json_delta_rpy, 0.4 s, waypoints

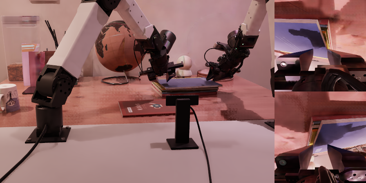R 471 -253 56, 61 39 -69, -33 92 23, 32. L 450 -48 57, 69 -22 -70, 9 97 -21, 30. Camera -699 153 296, 97 -8 -24, -9 -100 0

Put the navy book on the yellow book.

{"right": {"position": {"x": 7.4, "y": 0.0, "z": 11.8}, "rotation": {"roll": 1.1, "pitch": -3.5, "yaw": 1.7}, "grip": 0.34}, "left": {"position": {"x": 2.6, "y": -5.7, "z": 6.1}, "rotation": {"roll": -2.1, "pitch": -1.8, "yaw": -0.9}, "grip": 0.33}}
